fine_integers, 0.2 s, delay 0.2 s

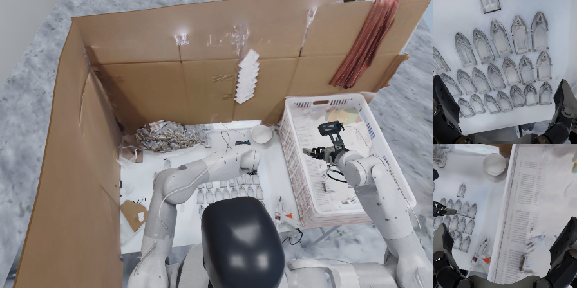R 455 -344 384, 77 21 -60, 26 -97 -2, 126. L 481 -76 125, 27 -3 -96, -12 -99 0, 124. Camera -90 34 1214, 56 1 -83, 0 -100 -1
45529,-34444,38377,-26757,-3370,-13390,12620,48129,-7559,12456,30890,-1875,4301,12361

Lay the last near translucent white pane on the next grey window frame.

45529,-34444,38377,-26757,-3370,-13390,12620,47930,-7294,12695,30908,-1882,4302,12620
